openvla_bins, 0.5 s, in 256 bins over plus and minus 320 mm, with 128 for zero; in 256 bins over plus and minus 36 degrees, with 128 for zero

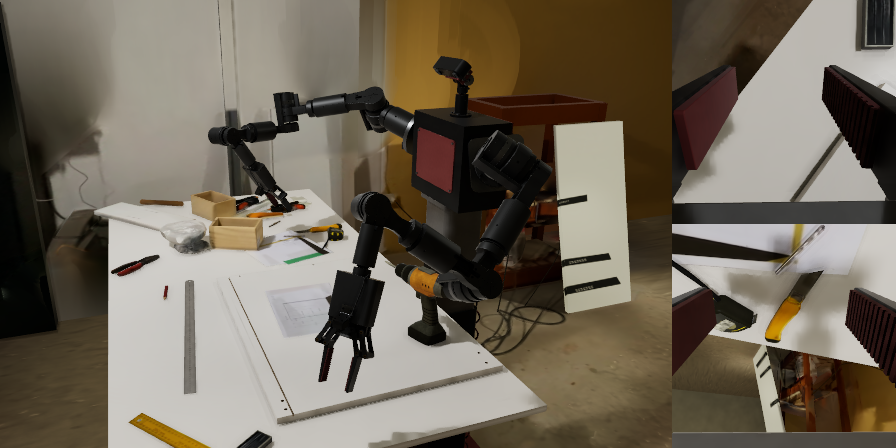R -200 -64 2232, 43 65 62, -66 -24 71, 78. L 1 315 1187, -23 97 -2, -84 -19 51, 54. Camera 851, 0 -94 -34

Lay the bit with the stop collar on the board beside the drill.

107 135 181 123 80 114 233 128 128 128 128 128 128 168
